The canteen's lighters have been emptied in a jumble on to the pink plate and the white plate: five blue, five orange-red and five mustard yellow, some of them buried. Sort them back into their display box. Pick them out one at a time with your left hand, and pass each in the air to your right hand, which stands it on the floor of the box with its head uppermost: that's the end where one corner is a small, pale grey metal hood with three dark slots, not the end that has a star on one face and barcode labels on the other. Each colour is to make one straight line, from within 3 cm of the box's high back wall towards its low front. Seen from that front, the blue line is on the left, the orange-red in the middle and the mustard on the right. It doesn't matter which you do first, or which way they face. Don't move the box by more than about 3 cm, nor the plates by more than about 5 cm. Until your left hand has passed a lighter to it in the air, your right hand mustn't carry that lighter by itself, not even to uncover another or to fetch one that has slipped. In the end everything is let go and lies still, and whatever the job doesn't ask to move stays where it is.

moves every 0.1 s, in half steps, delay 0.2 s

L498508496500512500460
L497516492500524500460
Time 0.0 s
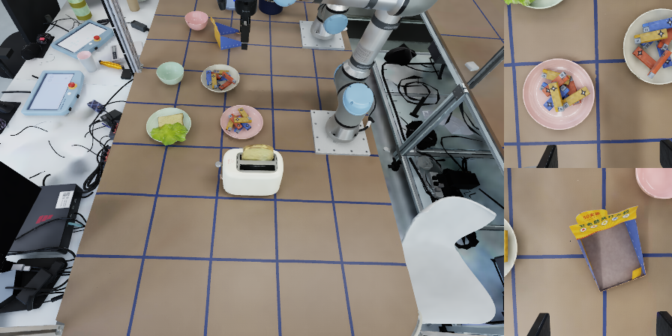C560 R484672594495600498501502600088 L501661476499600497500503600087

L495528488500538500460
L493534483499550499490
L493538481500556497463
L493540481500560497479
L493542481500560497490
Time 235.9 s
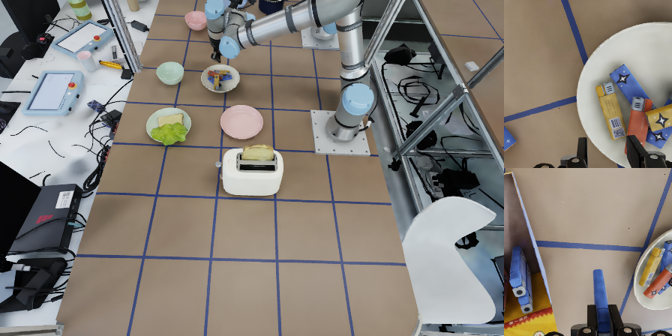C560 R480713577474590466522472407012 L472721530500596528460526412038

R510498533517494502490 L500502494484564515500
R512498532517494502490 L500502494482564514500
R512498532517492502490 L498502496482564514500
R513498530518492500490 L500502497484566512500
R513498530517492499490 L500502497482564511500
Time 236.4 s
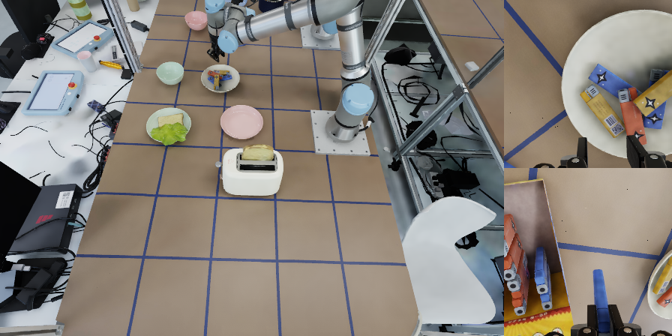C560 R481713582474593474525480405012 L471721530500598520432515428038

R508498524514494499490 L500504497488550508500
R508498524513494501490 L501504496488548505500
R505496521511494499490 L501504496488544505500
R507496519510494501490 L501504496489542503500
R507496519510494501490 L500502497489540503500
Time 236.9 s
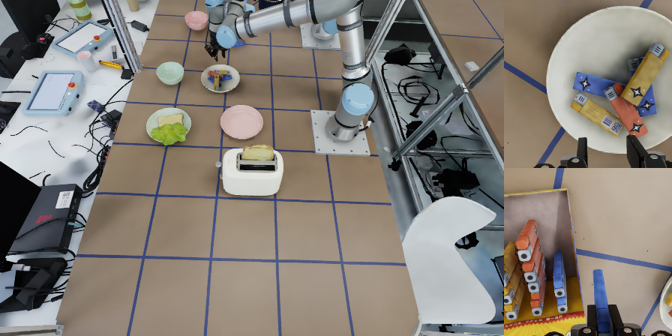C560 R483713586475595479528487405012 L471721529500599514415507447038

R505496518510494501490 L500502497490538505500
R505498518510496501490 L500502497492536503500
R507498517508496500490 L500504497492534503500
R506498514508496500490 L500504497493530502500
R506500514508496500490 L500504497493528502500
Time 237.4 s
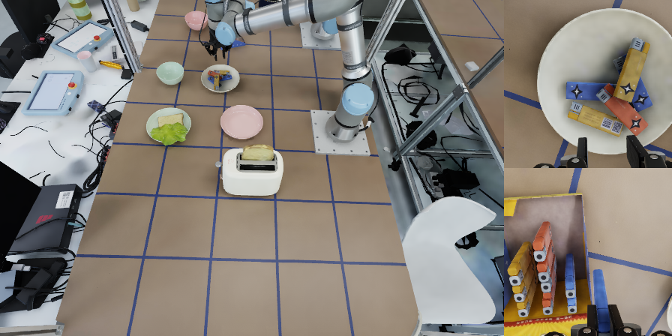C560 R483712589475595483531492405012 L471721529500600509406503465038

R506500511506496500490 L501504499493526502500
R506498511506498500490 L501504499494524500500
R505498510 L501504499494522500500
R505498510506498500490 L501504499494520500500
R503500508 L500504497494516500500
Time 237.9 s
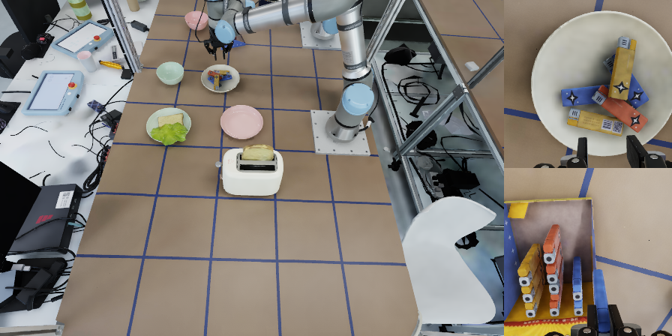C560 R484712591475596487533495406012 L471721529500600505402501480038

R503500508 L500504497494516500500
R505500507504498498490 L500504497494514500500
R505500507504498498490 L501504499496516499500
R505500507 L501504499496516499500
R503498508506498500490 L501504499496516499500
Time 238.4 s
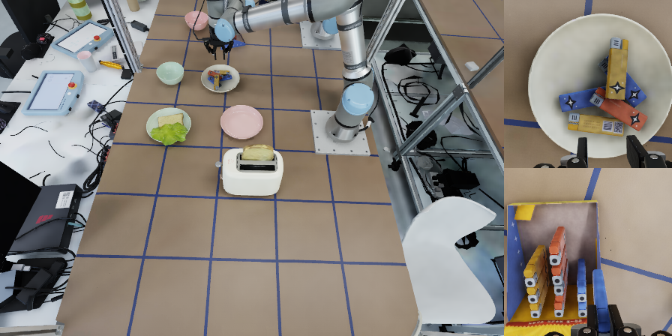C560 R484712592476596488533497406012 L471720529500600503401500488038

R503498508 L501504499496518499500
R503496508504496501490 L499504499494518500500
R503496508 L499502499494516500500
R503498506 L499504499496512499500
R502500504 L501504499497508500500
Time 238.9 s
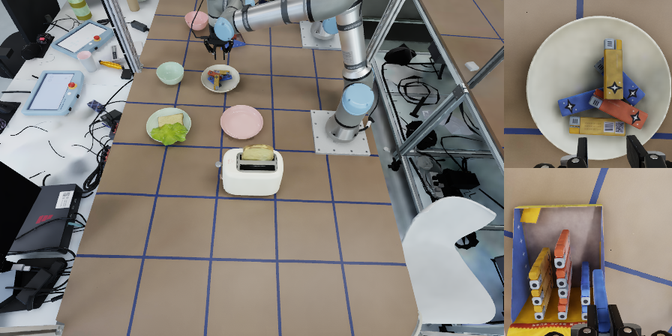C560 R485712593476597490535499406012 L471720528500600501400500496038

R502500504 L501504499
L501504499
L501504499
L501504499
L501504499
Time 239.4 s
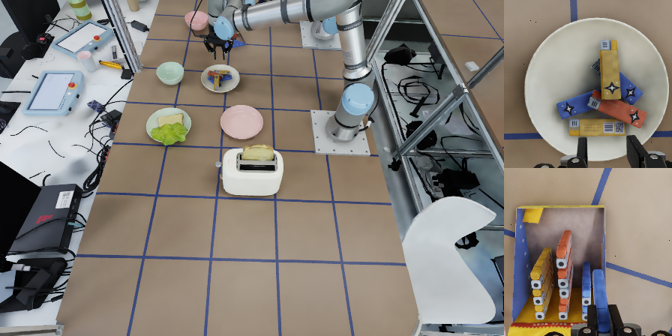C560 R485712593476597490535499406012 L471720528499600500400499499038

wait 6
R499508501 L497506494503500497500
R497518506 L495512488505500494500
R495528509 L493520481510500492500
R495538512 L492524474511500491500
R495542512 L491528471512502489500
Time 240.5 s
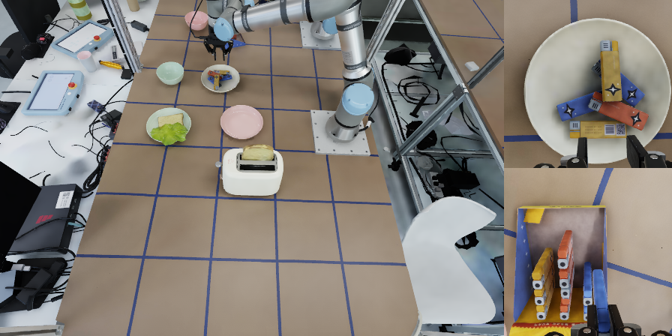C560 R485713594476597490535500406012 L471722527501600501400501499038

R495546512 L490530469512502489500
R495548512 L490532467512502489500
R496548510 L490532467514502491500
R496548507 L490532467515502489500
R499550504 L490532467515502489500
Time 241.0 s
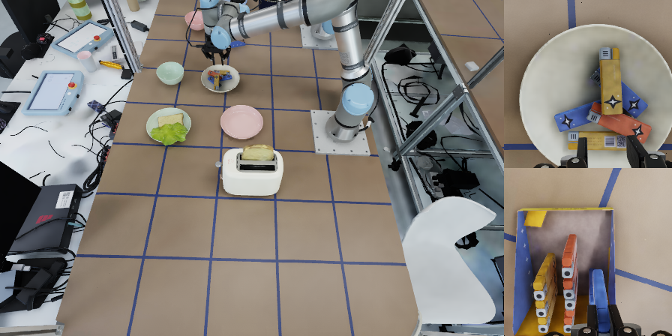C560 R484720596476597491535500406012 L469727522507599508400507500038

R499550501 L488532468515502489500
R499550501 L491532468514500488500
R497550500 L491534468512500489500
R496548499 L491534468512500489500
R494546497 L491534471514502491500
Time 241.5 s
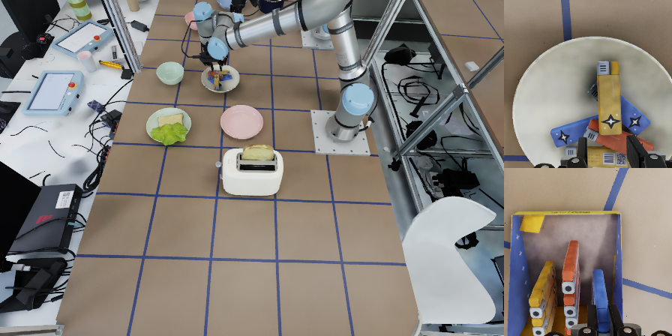C560 R484726596476597491535500406012 L468731518512598514401512501038

R494542497 L491536471515502489500
R496536496 L495538476512502492500
R496530496 L496540480510500492500
R498526496 L498538487506500497500
R498522496 L500536494
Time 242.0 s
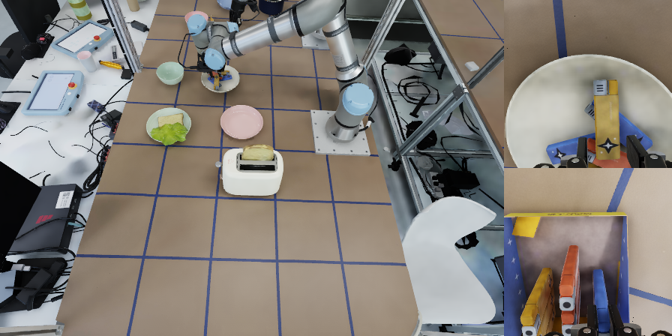C560 R483732596476597491535500406012 L467736514517596521401516503038

R500516497 L501530499
R500512497 L503526503
R501508499501500499514 L503522503
R504508498501500499506 L503518503
R504508498501500499506 L503514503
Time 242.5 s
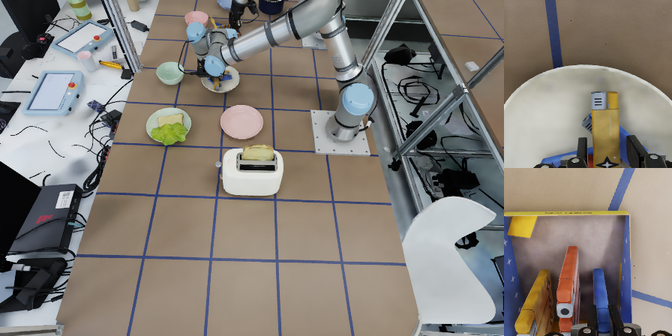C560 R482734596475596490535500406012 L467741513517596522401517503038

R504506498501500499506 L503510503
R501500499 L502506504501500499462
R501494499 L500504503501500499462
R501488499 L500502503500500500462
R501482499
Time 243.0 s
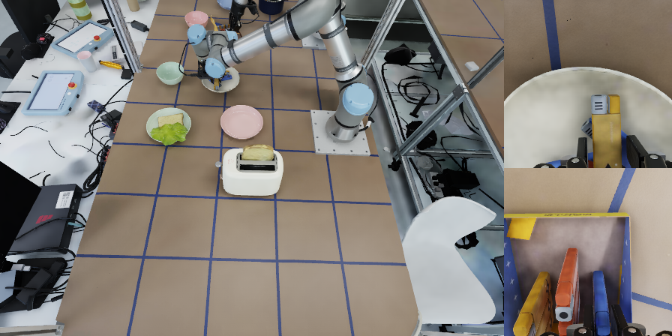C560 R483735596476597491535500406018 L467743513517596522402517503038

R499476499 L499490499500500500475
R499472499 L499484499500500500475
R499468499 L497472497500500500475
R499466499 L496462496
R499464499 L494454497
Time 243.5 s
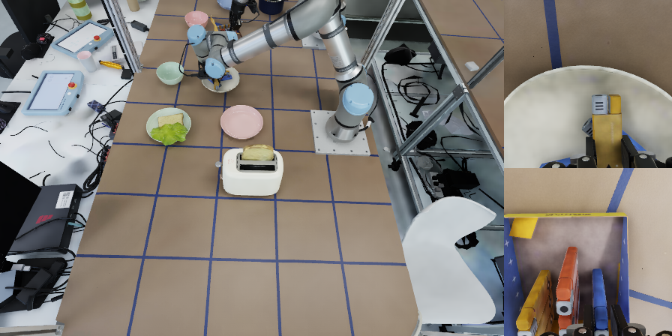C560 R483731596476597491535500406018 L468742514518596522402518503025

R499464499 L496452499500496500490
R497466494500500500515 L497456503500480497490
R497466492500500500515 L499460507500464494490
R496468486496502499515 L501466511500452492490
R496470480492504500515 L501470514499442489490
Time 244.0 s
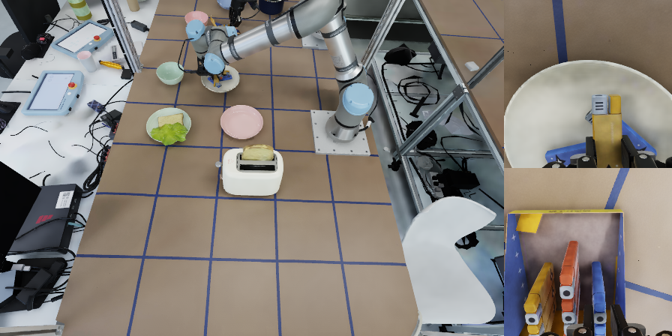C560 R483727596476597491535500406018 L467737514518596523402519499025

R495474476489506501500 L504474517501438487490
R496476472485506502500 L504476517502436486490
R494478471483508501500 L505476518502434486490
R494480471482508500500 L505478518502434483490
R494482471482508500500 L505478518502434483490
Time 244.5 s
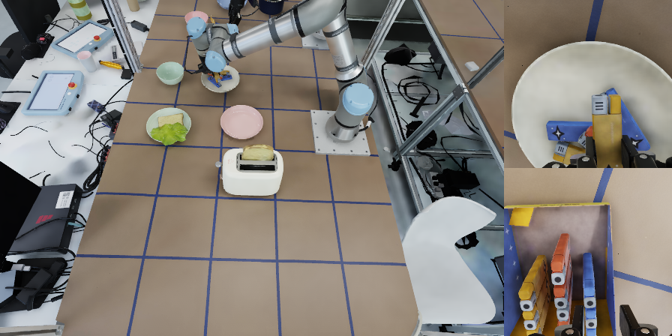C560 R482723592476596487533496406033 L468733516516595528408525469025

R494482471482508500500 L507480519502436483490
R493484469482508500500 L505480521502436480490
R493484469482508500500 L505482521502436480490
R493484469482508500500 L505482521503436479490
R494486468482508500500 L505482521503436479490
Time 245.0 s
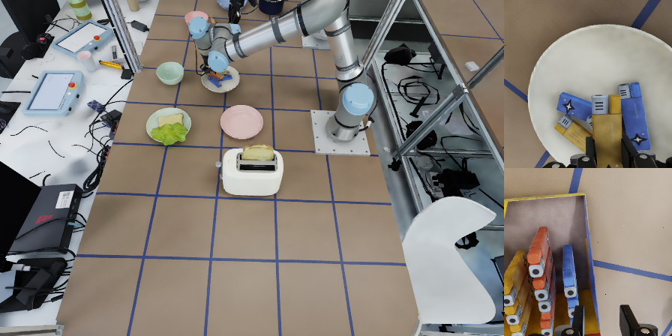C560 R482721588475595479529487405033 L468731520515593534426533441025

R494486468482510500500 L507482522503436479490
R494486468482510500500 L507484522503436479490
R491484468482510500500 L507484522504436477490
R491486468482508500500 L507484522503436476490
R493486469482508500500 L507484522504436474490
